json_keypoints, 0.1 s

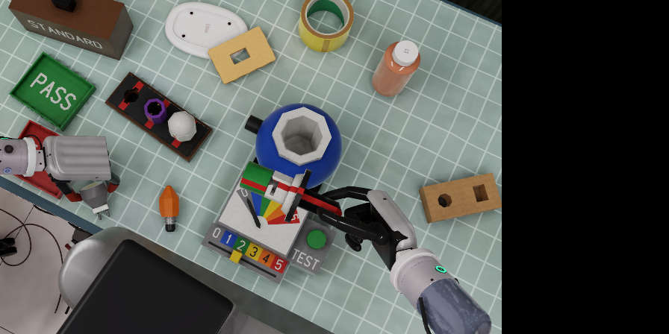R 392 -60 296, -4 100 0, 69 3 -72, 25, tips -12 74 144, -28 113 143, -27 76 81, -46 83 80, -63 89 75. L 274 305 25, -42 -35 -84, 70 -72 -4, 45, tips 14 61 145, 28 122 143, 26 80 79, 43 81 74, 61 89 69. Camera 230 -36 1109, 19 10 -98, 47 -88 0
{"right": {"points": [397.8, -179.4, 295.3, 376.8, -60.3, 312.0, 408.2, -58.8, 279.3], "thumb": [-12.5, 73.6, 144.0], "index": [-28.1, 113.2, 142.9], "middle": [-27.3, 76.4, 81.3], "ring": [-45.9, 82.6, 79.6], "little": [-63.5, 88.9, 74.8]}, "left": {"points": [323.5, 347.6, 125.6, 296.3, 282.0, 23.6, 251.1, 328.5, 26.4], "thumb": [13.5, 61.1, 144.8], "index": [28.3, 122.0, 142.6], "middle": [25.9, 79.6, 79.0], "ring": [43.2, 81.5, 74.2], "little": [61.1, 89.0, 69.1]}}

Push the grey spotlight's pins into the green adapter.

{"right": {"points": [397.9, -179.5, 295.3, 385.7, -59.9, 302.9, 399.5, -59.3, 288.5], "thumb": [-12.5, 73.2, 144.1], "index": [-28.1, 113.0, 142.7]}, "left": {"points": [323.8, 347.4, 131.6, 281.0, 297.9, 30.6, 267.1, 312.3, 31.4]}}
